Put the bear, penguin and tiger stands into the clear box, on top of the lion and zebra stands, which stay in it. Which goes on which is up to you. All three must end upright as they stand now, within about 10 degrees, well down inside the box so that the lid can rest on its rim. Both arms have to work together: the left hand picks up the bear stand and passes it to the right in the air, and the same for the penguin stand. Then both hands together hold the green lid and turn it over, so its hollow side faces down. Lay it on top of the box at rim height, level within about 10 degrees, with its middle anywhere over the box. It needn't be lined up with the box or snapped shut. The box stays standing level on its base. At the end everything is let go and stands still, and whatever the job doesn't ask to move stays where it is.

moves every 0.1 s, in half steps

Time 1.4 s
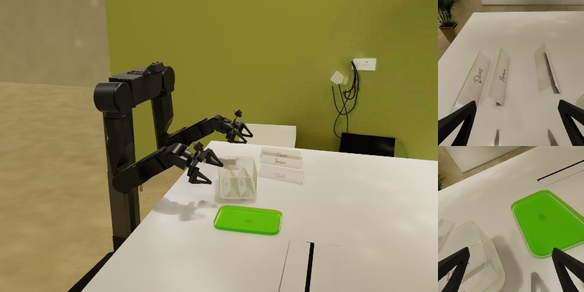C520 R498667636588536469457532416099e397694676 L537669744587538468466498406099e437692793

R503496503497494503485 L503500503501500502475
R505492509493486505484 L504502505500500504474
R511478511485478506493 L510498509499500503486
R516470513480472510500e502488414 L516496513499500503500
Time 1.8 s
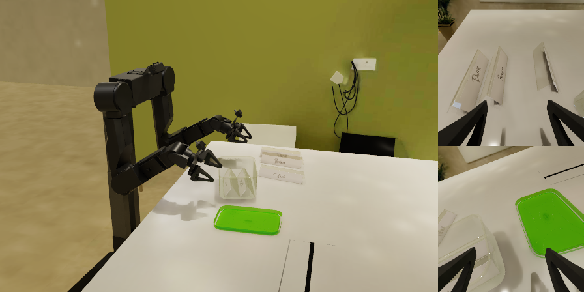C520 R499666638588540476464526410083e397693670 L537670744585539466464497407072e438692793

R518466515480470510500e510484407 L520498520500500506500
R518464515476468511500 L522498524502500506500
R517466517478468510500 L526496524502498506500
R517466517478468508500 L527498526501498508500
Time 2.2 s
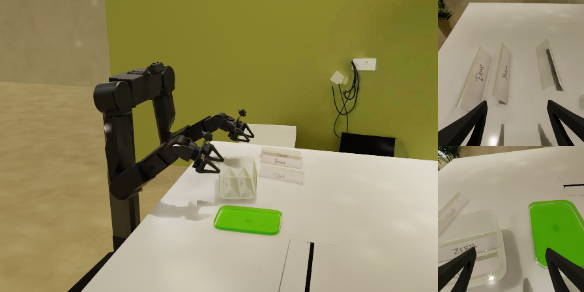C520 R503660642589545491484511402083e400689654 L540670747583544465464495407072e442691796

R516470515478470510500 L529496526499500509500
R518474515481470511500 L531498531501500508500
R518474515481468511500 L533498532501500508500
R517476511479470512500e527448411 L533500532500500511500
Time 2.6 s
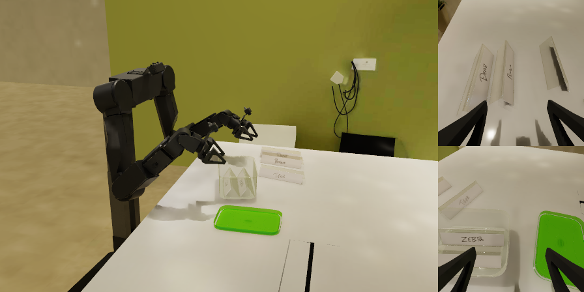C520 R506654646586551504507498400083e406683640 L544670751578550463462492408072e448689799

R517478511479470512500e527440407 L534498534500498511500
R516480509476468515500 L534498534502498510500
R517484511478470515500 L533498530502500510500
R519486512481472511500 L533500532500500511500
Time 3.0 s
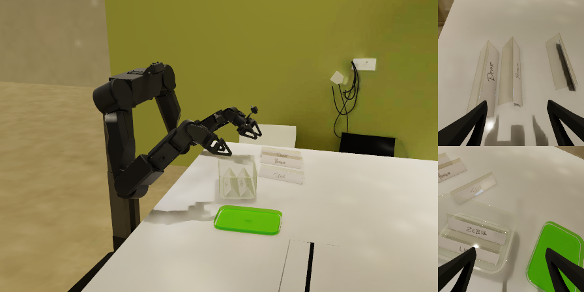C520 R509649649579560515530485406083e413671625 L549670755573556462461489408072e455686802

R517494511481470513500e523420423 L534498534500500511500
R515498507480470516500e522408415 L532500535502500510500
R511506496472474517500 L534498534500498511500
R515508507480472514500 L532500533500498511500
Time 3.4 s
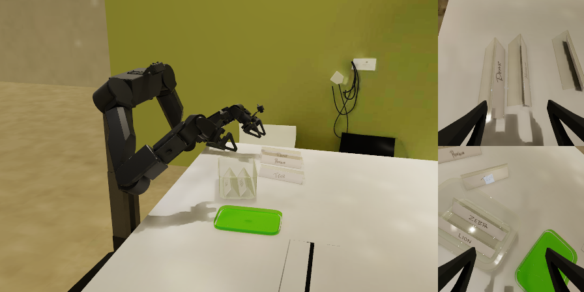C520 R512648652569569522551475418083e418657613 L555671760568562461461486409072e461683806

R516512520482468515500e534426460 L533500532500500511500e536470538
R519510510482472515500e535416457 L532502533500500513500e534466545
R513512495476474515500 L530512536506500511500
R515512501480474516500 L527516520499500509500
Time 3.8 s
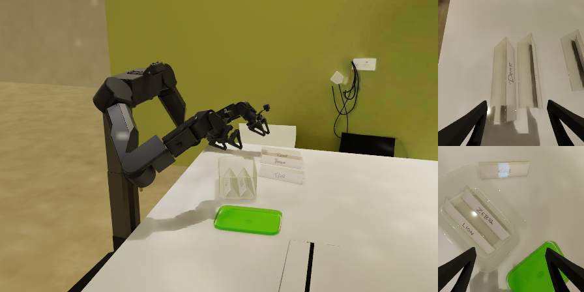C520 R514649656557578526571471436083e426644607 L560671766563567461462483409072e466678812

R517514511482472515500e543428484 L518526513499500509500
R519510512481472513500e546418485 L516526513500500506500e509484524
R514512508478470515500 L511522511e506482528
R515512499480476516500 L506522515
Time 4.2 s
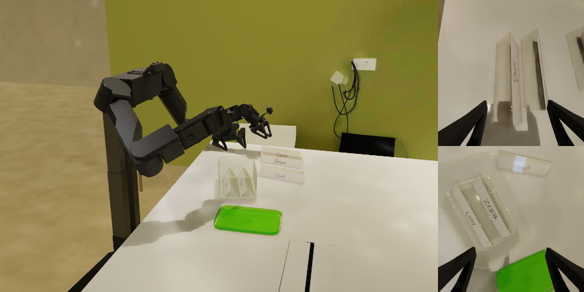C520 R517650658543586525585470457083e435631606 L563675768561568460461482410072e467676815

R513510500489488511500e529444498 L500518506
R514506514494486507500e529440498 L498516501
R506508504486482509500 L498514501
R511508500487484511500 L498518501e499494513
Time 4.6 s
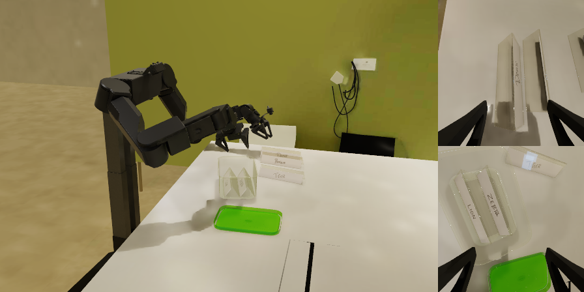C520 R519651660536590523591472470083e441621606 L563676768562568460461481410072e468675816

R508506505492490507500 L496518501e499492515
R509504514494488507500e526446507 L494520507504500505500
R506506511491482510500e529434508 L494520507
R506502493488490507500 L495520504
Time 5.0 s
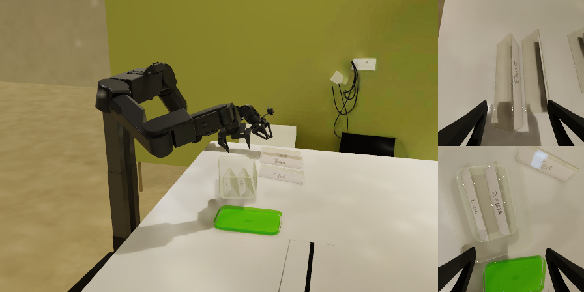C520 R521651662530593521595474481083e446613608 L564676767561568460461482410072e468674817

R506502500 L495518504
R498508505e503492501 L493516505
R498510505 L493514505
L493514505
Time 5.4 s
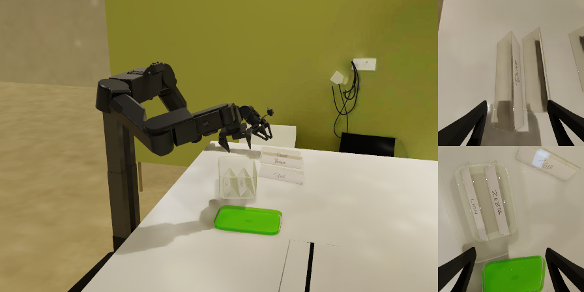C520 R521652662528594521595475481083e447611608 L563677768561569460461482410072e468674817

L497510503
L499506503
hold
hold
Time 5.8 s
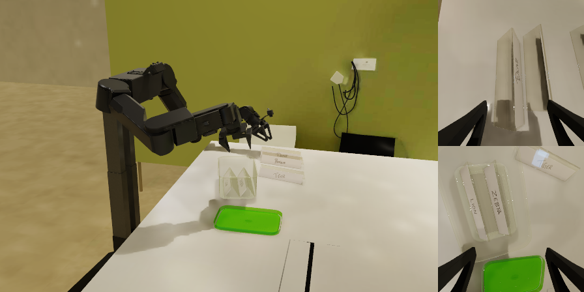C520 R521652662528594521595475481083e447611608 L563678768560569460462481410072e467675817

hold
hold
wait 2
L498516501
L498532501
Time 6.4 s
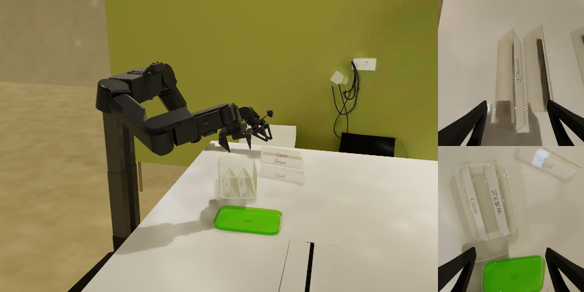C520 R521652662528594520595475482083e447610608 L563680768561568460462481409072e466675817

L494558500
Re499476498 L492572496
Re499472498 L492574495
R498498490 L493568492
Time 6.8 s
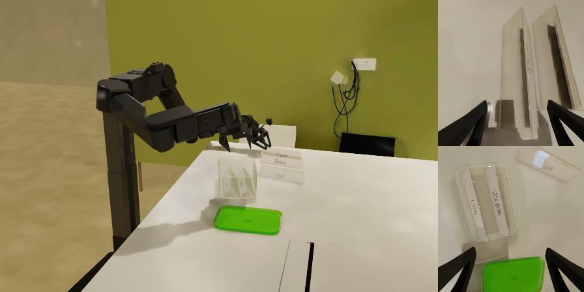C520 R521652663528594521595476482083e447608609 L563691770561569461462483409072e463676819

L495552487
L494544485
L497532486
R497502497 L494524485
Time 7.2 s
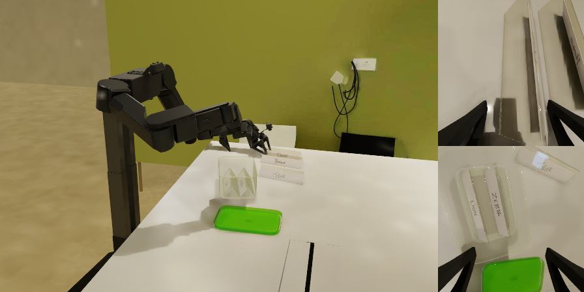C520 R521652663528594521595475482083e447607609 L563697770562569461462482409072e462677818

R499504496e497484497 L494518485499500503494
R498500494e497484497 L493518486499500503494
R499496492 L492518484
R500496500 L492516484
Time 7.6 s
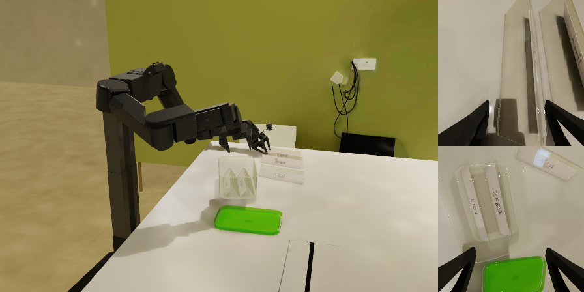C520 R521653662527594521595476482083e447606608 L563697770562568461462483409067e462677818

R501496504 L492516484
R501496502 L492516484
R500498500 L492516484498500505460
L493514486498502505460
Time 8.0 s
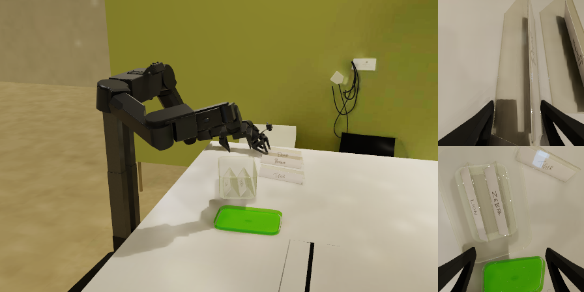C520 R521652662528594521595476482083e447606608 L564697770563568462463483409056e462677818

L491512486497502503460e496506491
L493512488499502503460
L493512488499502503460
L494488489
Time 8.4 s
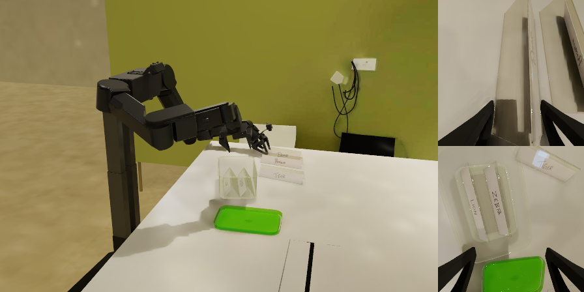C520 R521652662528594521595476482083e447606608 L563697770562568462463483409056e462677818

L495466491
L499438496
L508410499
L517390504496502491490
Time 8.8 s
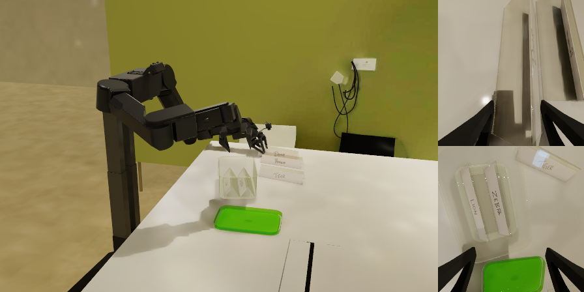C520 R521652662528594521595476482083e447606608 L559694769555574461463479409056e462677818

L517380487497510486490
L513376478500516483490
L504388471499518485490
L496408455500524487490
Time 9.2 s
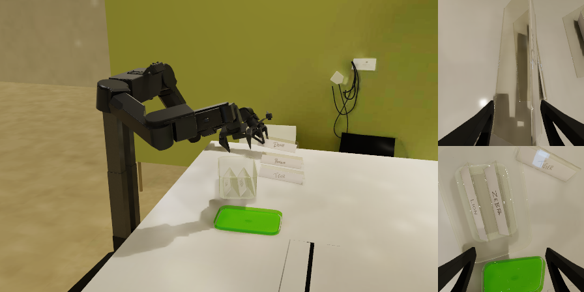C520 R521652662528594521595476482083e447606608 L558680764552572454453478414056e467674818

L489422442500530487490e540466515
Re500488500 L489432448500526487490e537464520
Re500488500 L490438455504526488490
L485436444500530489490
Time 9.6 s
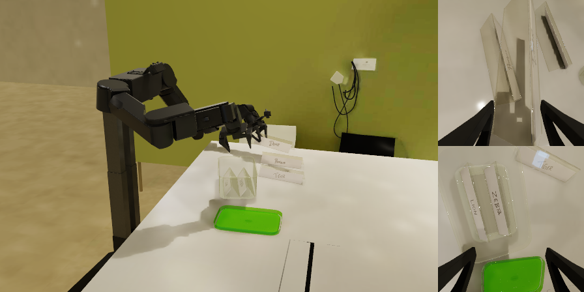C520 R521652662528594521595475482083e447604608 L553675753542572444438478425056e472670820

L489438447498526490490
L486446445498528490490e541462512
L483454436498532490490e545458513
L488462457505524490490
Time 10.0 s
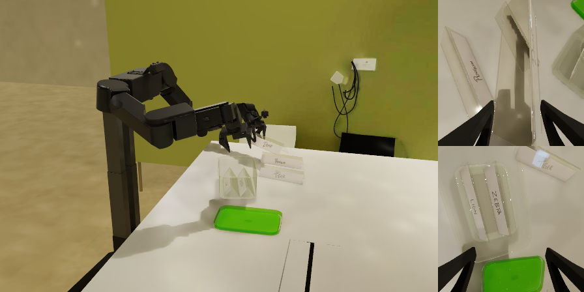C520 R521652662528594521595475482083e447604608 L548671740530571437423478440056e479666819

L492462456499524492490
L483468442497530493490e540468493
L492474450499522492490e542464497
L490478455502524493490
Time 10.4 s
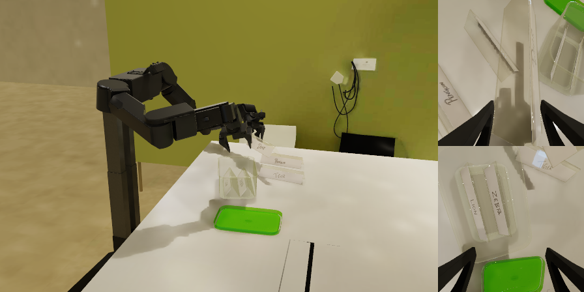C520 R521652662528594521595476482083e447604608 L542670729518570431413479456056e484662817

L489476453500528494490
L497472456500522494490
L490474446499524496490e545466479
L480476430496532495490e550462473
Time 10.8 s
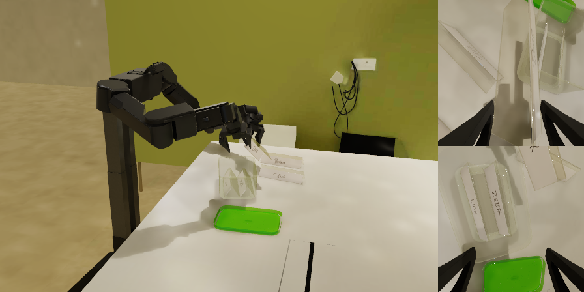C520 R521652662528594521595476482083e447604608 L538670719504570429406479473056e490659813

L489478448500524494490
L492476450497522497490
L482476434497530497490
L488474438496524495490e544466462
